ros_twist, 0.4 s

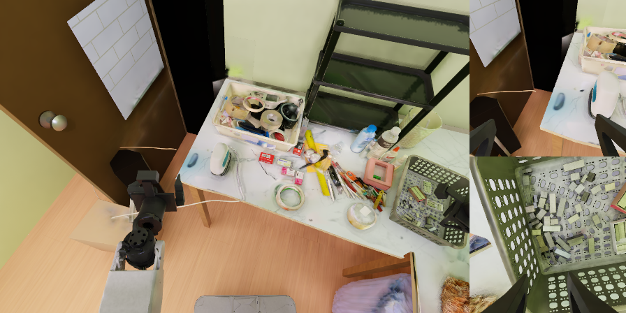R 375 -609 117, 7 6 -100, 71 -70 0, 34. L 455 258 248, 94 2 -33, 1 -100 -3, 89. Base. Camera 162 60 835, 53 -1 -85, 0 -100 1

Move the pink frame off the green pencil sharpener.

right_twist: {linear: {x: 0.114, y: 0.093, z: -0.013}, angular: {x: 0.11, y: -0.06, z: 0.22}}
right_gripper: {position: 0.035}
left_twist: {linear: {x: 0.000, y: 0.000, z: 0.000}, angular: {x: 0.00, y: 0.00, z: 0.00}}
left_gripper: {position: 0.089}
cmd_vel: {linear: {x: 0.000, y: 0.000}, angular: {z: 0.000}}
